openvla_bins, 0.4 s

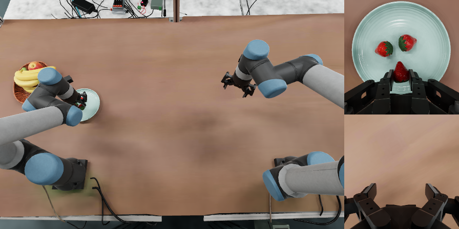R 291 -108 952, 2 38 92, 87 45 -21, 85. L -481 -45 1075, 2 38 93, 87 -47 17, 26. Camera 1033, -2 -37 -93

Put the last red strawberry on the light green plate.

128 128 128 128 128 128 255 129 130 132 129 128 128 139
